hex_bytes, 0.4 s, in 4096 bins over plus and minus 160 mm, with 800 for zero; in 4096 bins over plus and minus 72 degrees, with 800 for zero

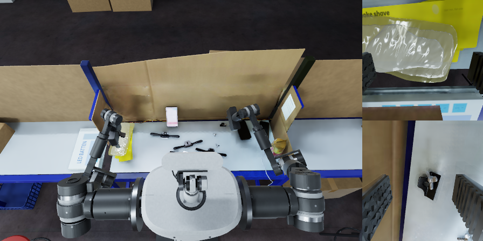R 312 1212 808, -7 91 41, 18 42 -89, 52. L -412 1166 641, -1 100 -2, 0 -2 -100, 80. Camera 1281, -1 83 56, 100 2 0

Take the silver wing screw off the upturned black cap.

83981386180380B818604800800800800800800000
